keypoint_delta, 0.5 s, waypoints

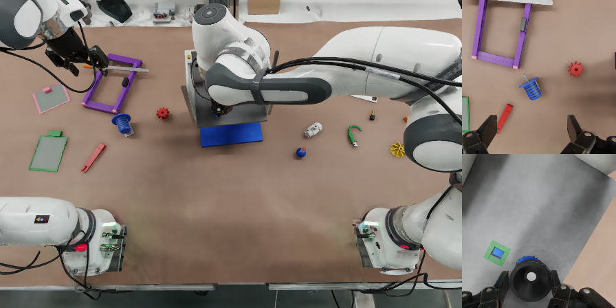R -45 708 436, 0 100 -1, 60 -1 -80, 52. L -432 603 487, 0 100 0, 100 0 1, 83. Camera 935, -1 94 35, 100 1 0

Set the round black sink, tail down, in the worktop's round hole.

R497508502526500468478500532 L500499500495500498504501498
